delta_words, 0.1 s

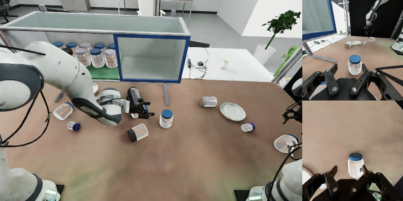R 882 705 492, -7 97 -23, 46 -17 -87, 88. L 26 662 591, 89 37 27, 29 0 -96, 87. Camera 822, 2 71 71, 100 -3 0

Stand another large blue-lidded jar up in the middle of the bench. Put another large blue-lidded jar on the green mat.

R right 21 down 1 near 1 tipaway 1 tipleft 4 L right 18 down 17 near 2 cw 1 open 1
